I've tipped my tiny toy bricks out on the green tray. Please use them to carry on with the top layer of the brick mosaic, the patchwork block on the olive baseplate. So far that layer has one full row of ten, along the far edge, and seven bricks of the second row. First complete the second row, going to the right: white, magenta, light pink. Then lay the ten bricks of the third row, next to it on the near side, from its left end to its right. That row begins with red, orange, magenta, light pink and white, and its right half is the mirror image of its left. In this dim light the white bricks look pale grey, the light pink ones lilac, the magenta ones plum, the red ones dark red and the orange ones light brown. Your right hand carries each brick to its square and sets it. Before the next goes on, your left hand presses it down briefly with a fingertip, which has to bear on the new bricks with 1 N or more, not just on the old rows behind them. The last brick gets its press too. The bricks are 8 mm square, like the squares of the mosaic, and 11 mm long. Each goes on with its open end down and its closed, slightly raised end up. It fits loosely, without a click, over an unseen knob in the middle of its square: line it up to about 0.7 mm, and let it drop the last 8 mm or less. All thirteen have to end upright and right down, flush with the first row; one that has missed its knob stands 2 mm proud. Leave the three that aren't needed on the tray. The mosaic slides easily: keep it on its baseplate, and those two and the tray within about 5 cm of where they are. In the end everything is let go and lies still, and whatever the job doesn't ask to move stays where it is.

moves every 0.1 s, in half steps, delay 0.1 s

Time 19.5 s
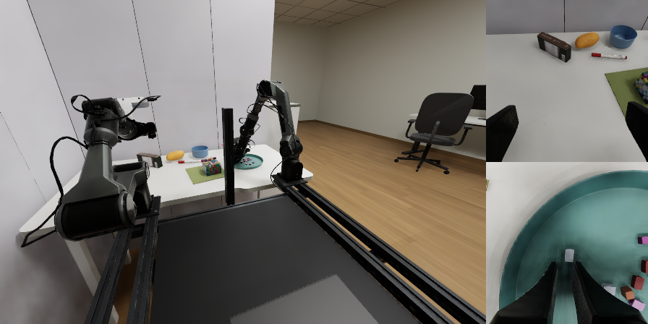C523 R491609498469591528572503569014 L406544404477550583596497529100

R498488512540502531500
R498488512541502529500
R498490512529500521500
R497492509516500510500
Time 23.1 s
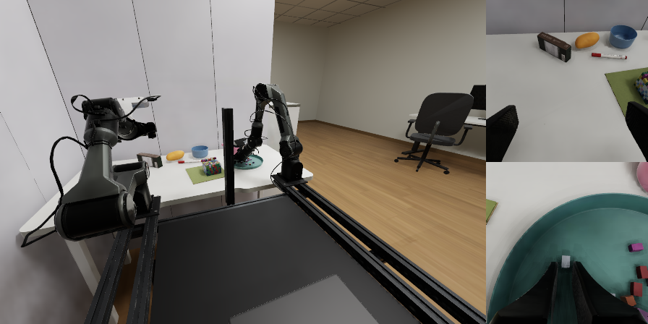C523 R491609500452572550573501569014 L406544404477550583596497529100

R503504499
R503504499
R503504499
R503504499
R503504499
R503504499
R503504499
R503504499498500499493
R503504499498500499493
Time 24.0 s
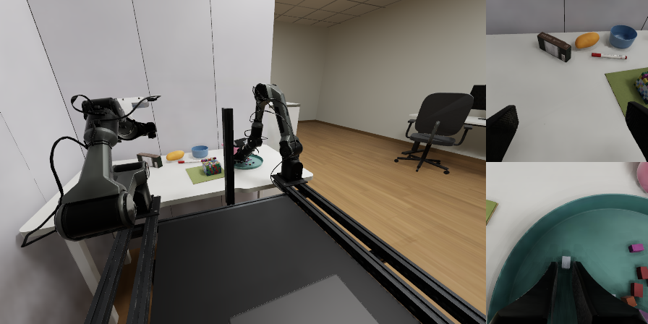C523 R490609500452572550572501569011 L406544404477550583596497529100

R504504499
R504504499
R503504499
R503504499
R503504499499500497507
R503504499
R504478499
R504454499
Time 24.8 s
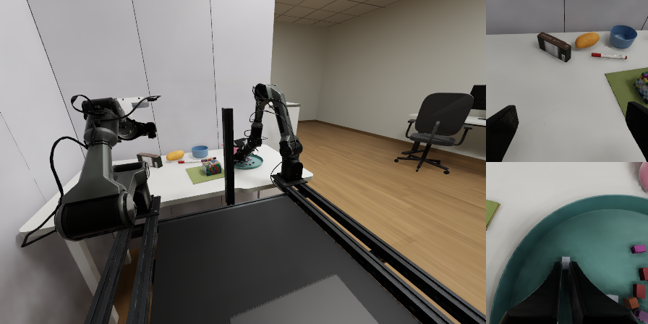C523 R490609500452572550572501569006 L406544404477550583596497529100

R499416491492498506500
R491382490488498515500
R477372470488492509500
R469378455492486499500
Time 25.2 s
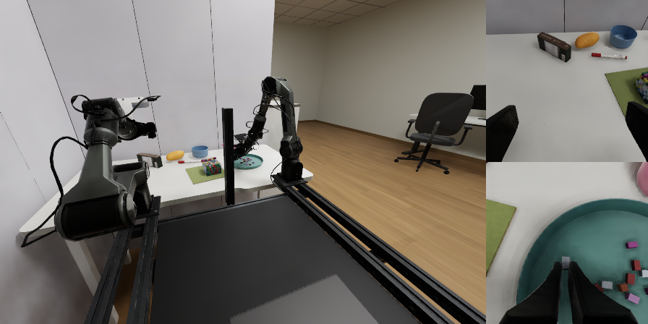C523 R491602497452576543572506569006 L406544404477550583596497529100

R465404443501480485500
R464428441505478480500
R472448460512486485500
R479458480511494493500
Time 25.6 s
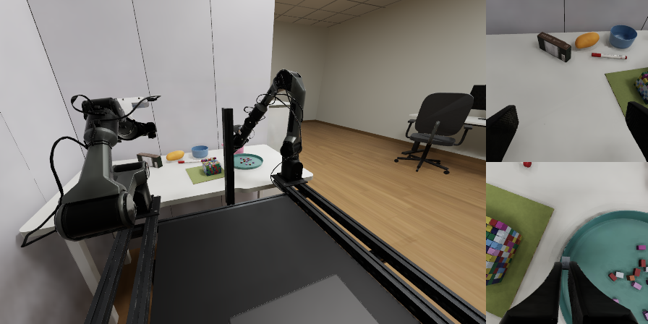C523 R487588488454582534565505576006 L406544404477550583596497529100

R472460477518492491500
R461458461524486485500
R452462455531486483500
R450466461536486483500
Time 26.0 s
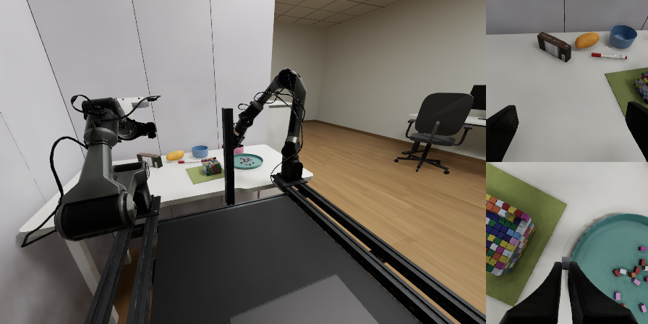C523 R482585480462584538559490580006 L406544404477550583596497529100

R452478468537488485500
R456484476538490488500
R466484488529496495500
R468484493526498499500
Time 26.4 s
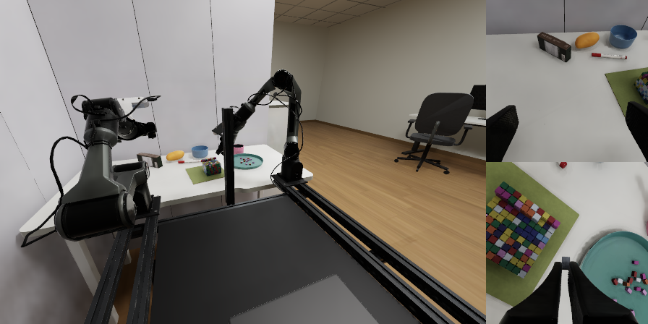C523 R476585474468581549550470582006 L406544404477550583596497529100

R470486496525498500500
R470486496525496502500
R472484496520496503500
R478482501528464476500
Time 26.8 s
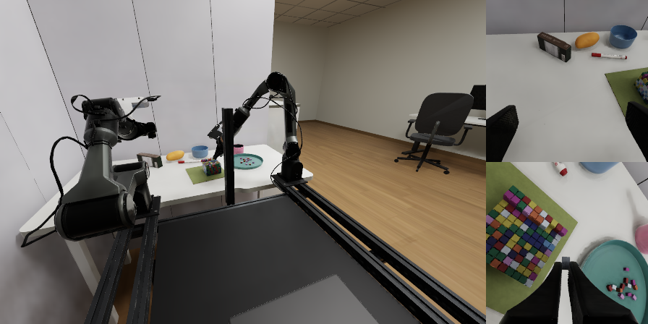C523 R472586472470574560546456577006 L406544404477550583596497529100

R484480503538434448500
R489480502546410423500
R489482500549400416500
R489482500550398414500
